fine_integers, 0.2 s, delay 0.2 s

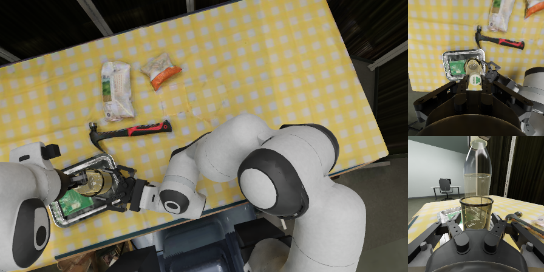R 367 216 60, 44 89 -9, 90 -44 -1, 76. L 378 228 225, -1 0 -100, 7 -100 0, 29. Camera 324 -108 973, 13 -3 -99, -24 -97 0
36735,21567,6008,-16194,-10050,-14717,7646,37777,22844,22533,-31362,-1137,140,2890

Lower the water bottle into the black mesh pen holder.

36737,21567,6010,-16201,-10052,-14722,5463,37785,22818,21576,-31403,-1129,119,972
